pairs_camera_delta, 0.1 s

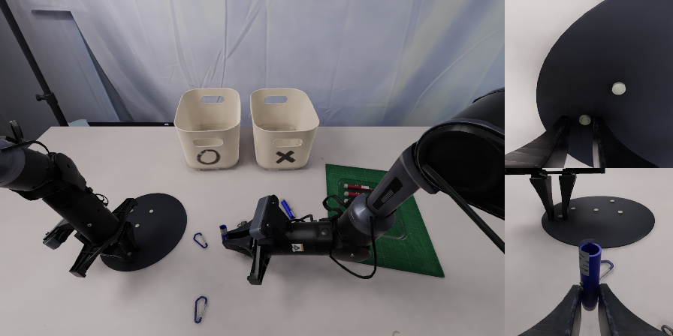R -42 144 491, -91 13 40, 23 -65 73, 12. L -259 177 510, 26 75 61, 22 -66 72, 18. Camera 493, 0 -74 -68

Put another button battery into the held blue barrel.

R: position x=+0 y=+0 z=+0 rotation rx=+0.0 ry=-0.1 rz=+0.0 grip=-12 | L: position x=+0 y=+4 z=+4 rotation rx=-0.4 ry=+0.0 rz=+0.0 grip=-8
